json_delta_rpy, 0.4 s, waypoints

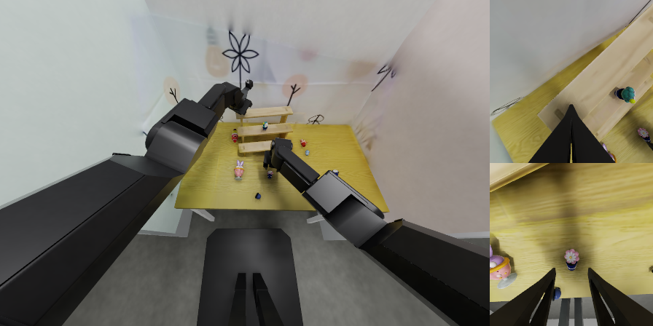R 522 -104 57, -5 4 -100, -19 -98 -3, 49. L 779 27 179, 41 -31 -86, -62 -79 -1, 0. Base. Camera 219 26 642, 50 0 -87, 0 -100 0

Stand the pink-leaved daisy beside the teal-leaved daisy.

{"right": {"position": {"x": 2.7, "y": -1.6, "z": -0.8}, "rotation": {"roll": -0.4, "pitch": -1.0, "yaw": 0.0}, "grip": 0.50}, "left": {"position": {"x": -8.0, "y": 4.8, "z": -16.4}, "rotation": {"roll": 1.0, "pitch": 2.1, "yaw": 0.7}}, "base": {"forward": -0.3, "left": 0.0, "turn_left": 0.0}}
